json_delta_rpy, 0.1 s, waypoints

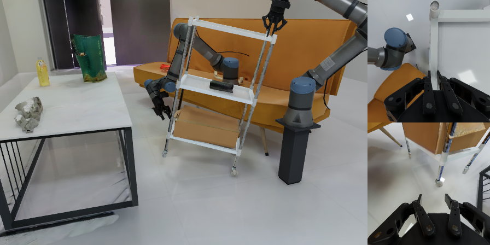R 533 -303 208, -25 65 -71, 84 51 17, 65. L 74 173 792, 23 -1 -97, 87 -45 21, 18. Camera 1017 1517 910, -30 -88 -36, -95 32 -1

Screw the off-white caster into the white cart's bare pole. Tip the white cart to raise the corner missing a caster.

{"right": {"position": {"x": -6.6, "y": -28.8, "z": 9.2}, "rotation": {"roll": 0.8, "pitch": -0.4, "yaw": -2.8}, "grip": 0.75}, "left": {"position": {"x": 41.8, "y": -21.0, "z": 7.1}, "rotation": {"roll": 1.5, "pitch": 3.0, "yaw": 0.0}, "grip": 0.00}}
